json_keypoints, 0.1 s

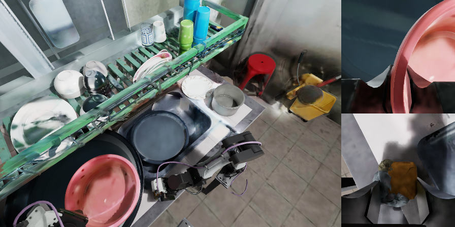R 198 129 22, 44 69 -57, 84 -54 0, 51. L 322 392 285, 75 -9 -66, 10 -97 24, 19. Camera 72 188 966, 37 -39 -84, -73 -68 0
{"right": {"points": [144.7, 46.0, 90.8, 168.2, 148.1, 22.4, 227.8, 109.9, 22.5]}, "left": {"points": [232.2, 402.4, 364.1, 323.6, 372.9, 289.5, 319.8, 410.9, 280.1]}}

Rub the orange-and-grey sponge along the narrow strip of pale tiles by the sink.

{"right": {"points": [149.9, 58.4, 92.1, 192.8, 151.1, 27.4, 217.7, 134.9, 27.5]}, "left": {"points": [232.4, 402.4, 364.0, 322.8, 382.3, 287.0, 320.8, 401.7, 282.3]}}
